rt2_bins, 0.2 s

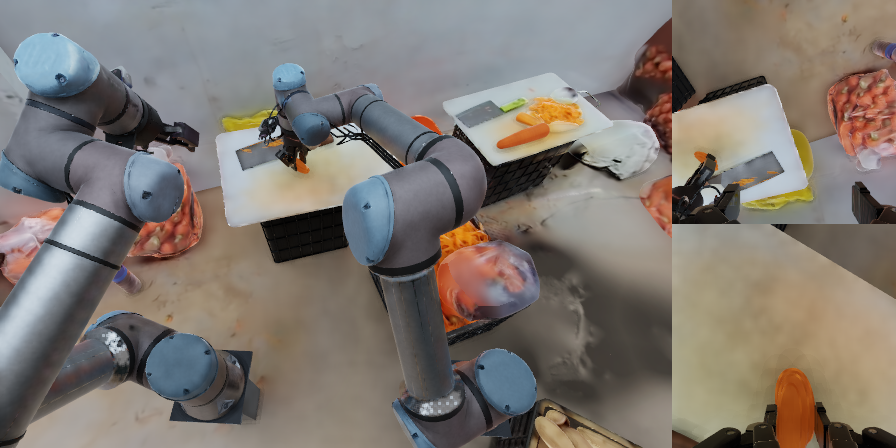R 608 152 488, 6 2 -100, -74 67 -3, 32. L 381 365 778, 47 1 -89, 1 100 2, 88. Camera -134 13 1310, 54 2 -84, 4 -100 1

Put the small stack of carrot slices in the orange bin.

0 128 128 128 128 128 128 255 128 128 128 128 128 128 0
